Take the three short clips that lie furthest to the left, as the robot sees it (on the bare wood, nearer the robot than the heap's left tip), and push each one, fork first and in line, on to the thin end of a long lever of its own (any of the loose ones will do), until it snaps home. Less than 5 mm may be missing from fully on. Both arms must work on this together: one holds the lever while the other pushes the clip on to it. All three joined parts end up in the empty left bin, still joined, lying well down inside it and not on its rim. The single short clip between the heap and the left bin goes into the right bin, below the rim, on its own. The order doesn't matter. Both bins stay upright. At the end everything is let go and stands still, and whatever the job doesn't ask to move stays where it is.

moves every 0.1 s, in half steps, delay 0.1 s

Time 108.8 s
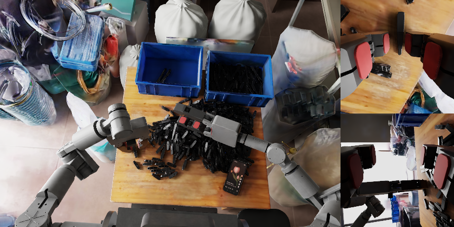C566 R512781379412517544515598492106e651760274 L457819351501600500403501476044e404743323

hold
hold
hold
L501502502500500500488
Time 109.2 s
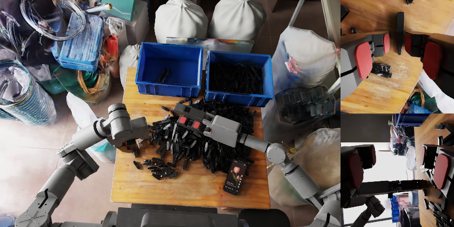C566 R512781379412517544515598492106e651760274 L457819351501600500403501476044e404743323

L500502500498502501488
L500504500498502501488
L503504500500500500489
L502506499500500500495
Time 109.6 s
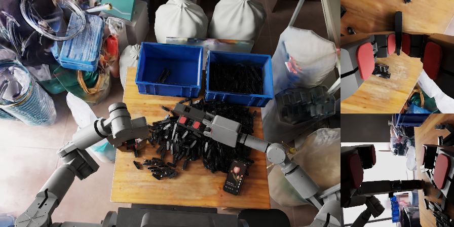C566 R512781379412517544515598492106e651760274 L456820351500600499403500477012e404743323

L500506500500500500495
hold
hold
L501490502
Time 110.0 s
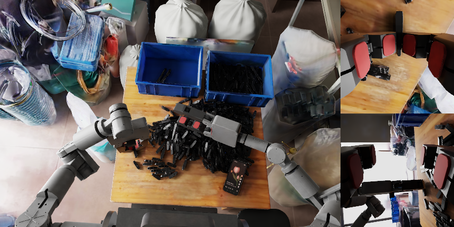C566 R512781379412517544515598492106e651760274 L456821351500600499403500477003e405743323

L501480502500500500504
L498458501500490500500
L498438501500480500500
L498446507499454498500
L495458509498432497500
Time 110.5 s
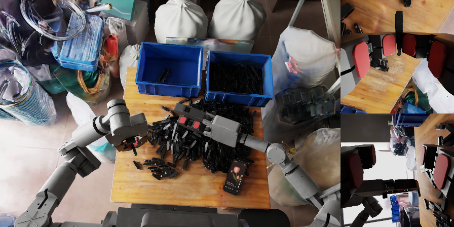C566 R512781379412517544515598492106e651760274 L456811352500600499406500465003e406739325

L493468511496420495500e488480507
L490474510495416497500e479478509
R487500490 L495474509493416495500
R475500481 L494472512495416497500
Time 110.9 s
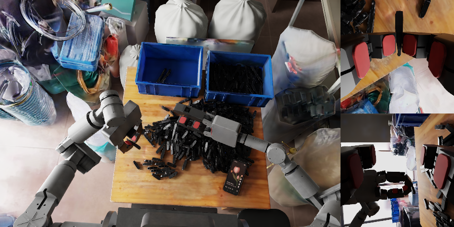C566 R512780379412517545515599492106e651760274 L455804354504600497442500418003e406735326

R453498463 L493474511493416498500
R434500448 L493474511490414497500e488478507
R423500444 L490476513489416499500e479472509
R419504442 L491476515489418499500
